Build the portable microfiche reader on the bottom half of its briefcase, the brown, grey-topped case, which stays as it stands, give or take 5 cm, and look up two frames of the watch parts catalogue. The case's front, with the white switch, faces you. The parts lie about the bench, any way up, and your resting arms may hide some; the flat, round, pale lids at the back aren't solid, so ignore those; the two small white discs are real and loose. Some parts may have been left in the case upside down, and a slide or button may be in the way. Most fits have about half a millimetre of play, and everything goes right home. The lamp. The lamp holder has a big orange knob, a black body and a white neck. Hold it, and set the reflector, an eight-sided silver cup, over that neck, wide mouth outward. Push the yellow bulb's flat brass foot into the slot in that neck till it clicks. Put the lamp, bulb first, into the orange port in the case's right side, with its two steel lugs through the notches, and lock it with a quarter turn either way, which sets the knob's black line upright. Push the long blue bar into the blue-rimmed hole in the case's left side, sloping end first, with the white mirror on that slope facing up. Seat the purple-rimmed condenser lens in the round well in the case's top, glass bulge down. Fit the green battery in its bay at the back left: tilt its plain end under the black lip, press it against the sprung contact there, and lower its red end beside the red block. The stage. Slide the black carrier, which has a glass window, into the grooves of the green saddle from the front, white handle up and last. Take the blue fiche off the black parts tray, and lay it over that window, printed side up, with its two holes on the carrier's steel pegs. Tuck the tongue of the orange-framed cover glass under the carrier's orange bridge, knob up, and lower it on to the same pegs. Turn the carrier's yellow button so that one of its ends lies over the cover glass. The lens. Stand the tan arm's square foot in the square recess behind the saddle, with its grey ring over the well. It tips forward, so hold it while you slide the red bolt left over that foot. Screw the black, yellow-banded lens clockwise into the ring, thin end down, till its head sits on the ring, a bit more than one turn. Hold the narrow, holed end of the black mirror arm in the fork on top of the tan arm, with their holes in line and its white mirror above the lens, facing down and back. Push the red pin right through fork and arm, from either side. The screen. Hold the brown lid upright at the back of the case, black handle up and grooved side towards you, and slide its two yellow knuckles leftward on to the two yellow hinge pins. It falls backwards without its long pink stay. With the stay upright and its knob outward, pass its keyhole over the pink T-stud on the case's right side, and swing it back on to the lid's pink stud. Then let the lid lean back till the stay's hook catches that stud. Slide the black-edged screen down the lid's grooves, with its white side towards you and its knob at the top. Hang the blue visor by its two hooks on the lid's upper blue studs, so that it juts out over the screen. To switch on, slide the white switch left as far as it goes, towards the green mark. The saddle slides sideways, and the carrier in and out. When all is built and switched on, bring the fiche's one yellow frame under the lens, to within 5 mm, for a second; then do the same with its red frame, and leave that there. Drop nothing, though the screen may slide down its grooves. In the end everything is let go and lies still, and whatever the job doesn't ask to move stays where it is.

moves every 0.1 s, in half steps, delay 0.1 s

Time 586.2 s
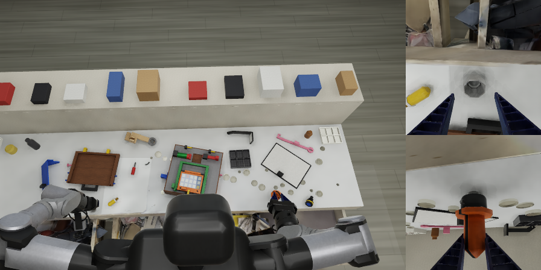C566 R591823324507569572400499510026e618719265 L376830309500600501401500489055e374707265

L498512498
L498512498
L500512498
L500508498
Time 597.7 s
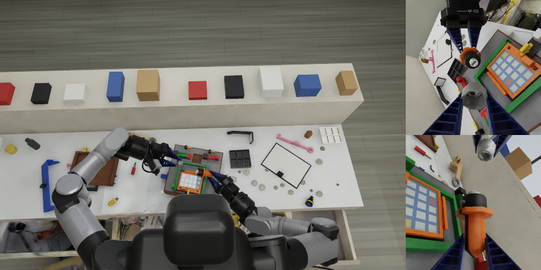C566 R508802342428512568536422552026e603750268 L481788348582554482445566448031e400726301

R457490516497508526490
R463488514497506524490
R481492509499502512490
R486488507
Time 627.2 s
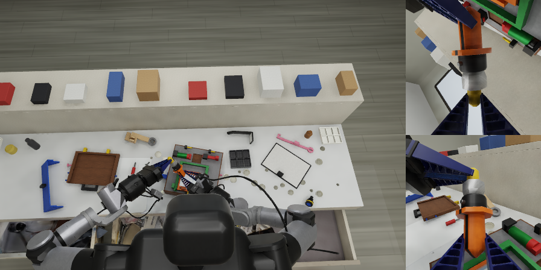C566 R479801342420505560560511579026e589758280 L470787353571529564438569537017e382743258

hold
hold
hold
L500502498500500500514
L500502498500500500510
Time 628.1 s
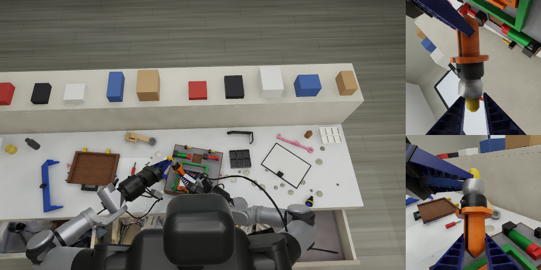C566 R479800343420504560560511579026e589758281 L470787352571530564438569537026e381743257

R502506498 L483490487
R502504498 L466484470
L454486461495496488500
L454488459489494475500
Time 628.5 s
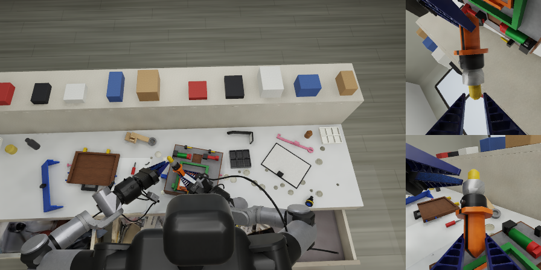C566 R479800343420504560560511579026e589758281 L466785348571528564439571536026e379740254

L462498468486494469500
L469504480484494467500
L475508483484494467500
L477508483484494469500
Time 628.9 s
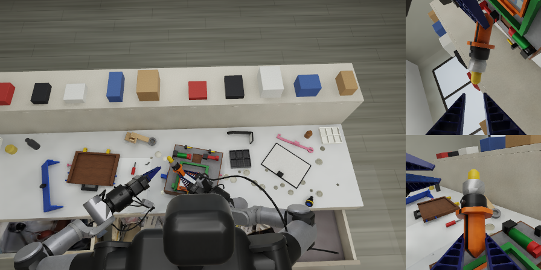C566 R479800343420504560560511579026e589758281 L459784342574518564457586527026e378737248

L479508483484492467500
L481508485484492465500
L481510483482494465500e502506500
L479508485484494467500e502504502
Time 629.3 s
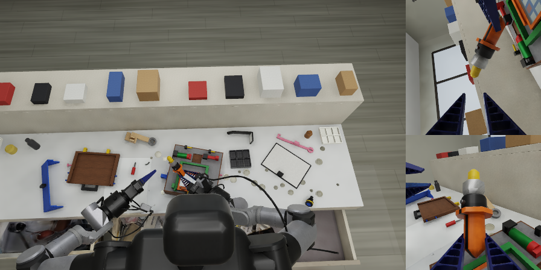C566 R479800343420504560560511579026e589758281 L455784339574506567479597514026e378739246

L481506485484494469500
L481506487484494467500
L481508485484494467500
L481508487482494467500
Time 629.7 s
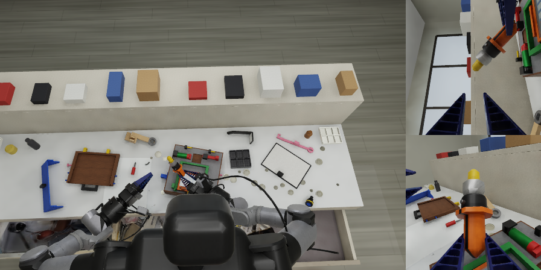C566 R479800343420504560560511579026e589758281 L452785336572496570504600502026e379741245

L481506487482494467500
L481506489482494467500
L483508489482494467500
L482508491482494469500
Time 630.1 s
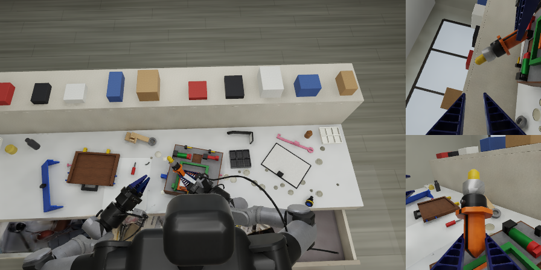C566 R479800343420504560560511579026e589758281 L448786333567488573528595490026e381743243

L482508493480494469500
L482506493480494467500
L484506493482494467500
L484506493482496469500
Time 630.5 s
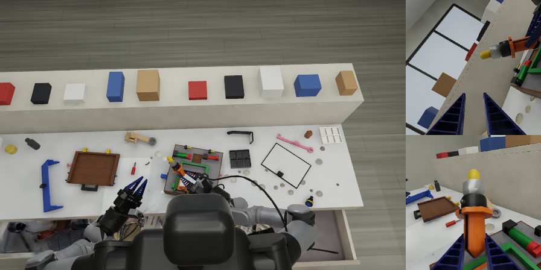C566 R479800343420504560560511579026e589758281 L444787332560483578551583478026e382745242

L484506495480496469521e498498502
L482506497480496469521
L486504497480496469512
L486502499480494469500
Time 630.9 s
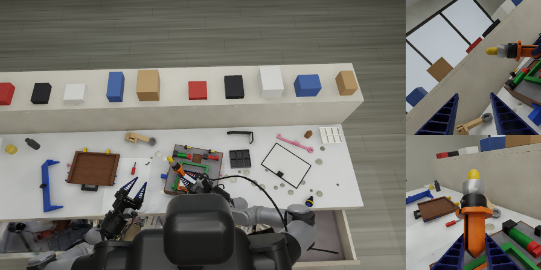C566 R479800343420504560560511579026e589758281 L441788331553482583570565469045e382745241

L486504497480494469500
L484504497480494469500
L484504499480492469500
L486504499480492469500
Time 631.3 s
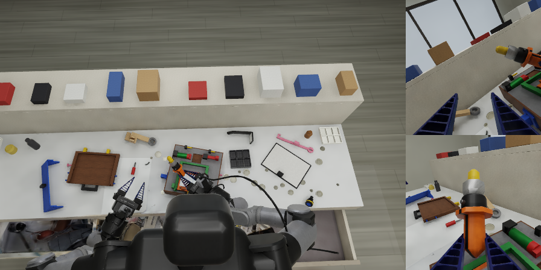C566 R479800343420504560560511579026e589758281 L438789331546483587582544465046e382745240

L488504499480492469500
L486506499480492469500
L486506501480492471500
L486506503480492471500
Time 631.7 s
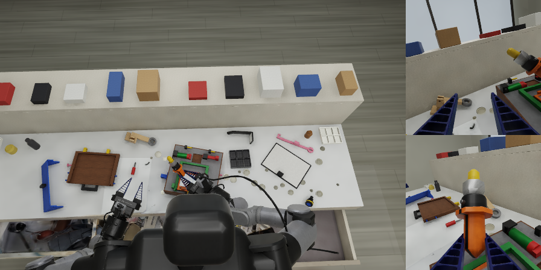C566 R479800343420504560560511579026e589758281 L435790332536487593593515466046e382744238

L494500502489494483500
L494500502489494485500
L490502503485492479500
L490500503487494481500
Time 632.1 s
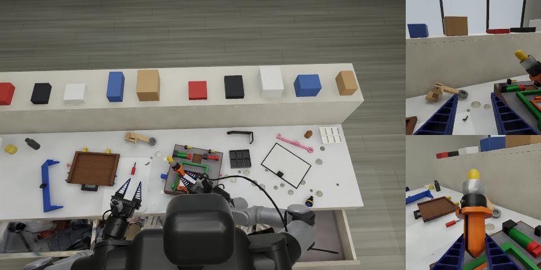C566 R479800343420504560560511579026e589758281 L433791332529493595596497471046e381742237

L492500504489494483500
L490502505487492481500
L492502506487492479500
L494498502493496490500
